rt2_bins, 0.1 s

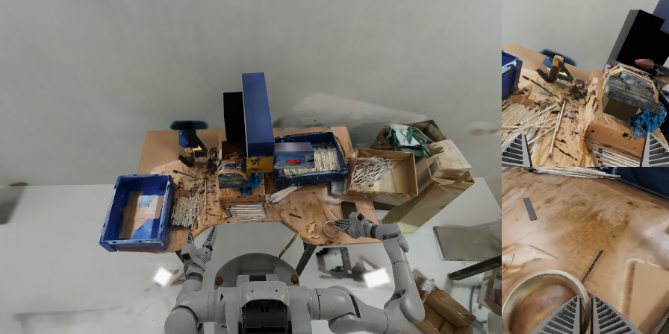R 461 -426 26, 47 48 -74, 71 -71 0, 9. L 358 249 225, 94 -2 -35, 10 -93 34, 119. Camera -131 34 1445, 56 -1 -83, -2 -100 0

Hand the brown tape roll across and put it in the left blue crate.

0 127 127 138 127 129 127 245 130 125 127 131 130 123 88
